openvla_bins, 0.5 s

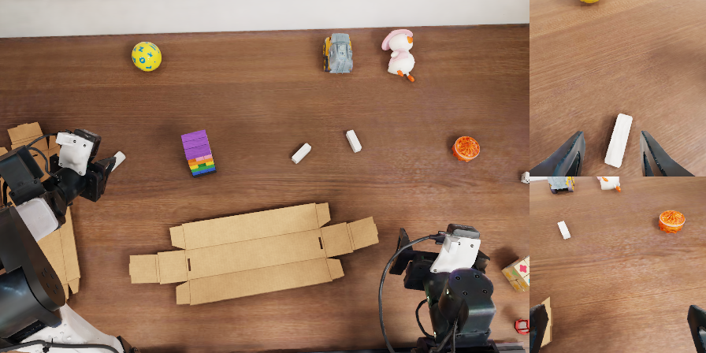R 290 109 795, 8 -65 76, 99 12 0, 100. L -329 -37 921, 32 -50 81, 92 37 -13, 41. Camera 896, 0 -37 -93

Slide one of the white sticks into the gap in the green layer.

128 128 128 128 128 128 255 128 128 128 128 128 128 103
